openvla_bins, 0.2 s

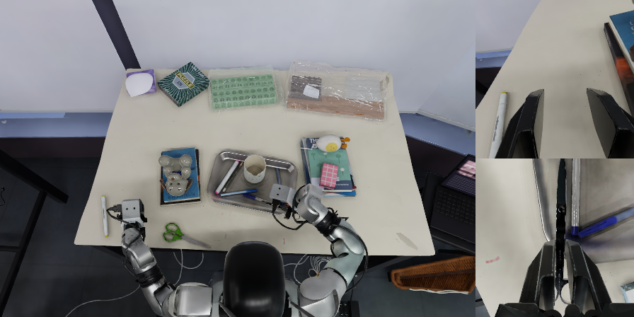R 154 162 1027, -32 33 89, 34 -83 43, 8. L -343 143 1013, -24 -60 76, 96 -5 26, 37. Camera 1052, -2 -45 -89

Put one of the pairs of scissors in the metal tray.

118 118 132 128 129 130 7 112 135 129 124 128 116 119
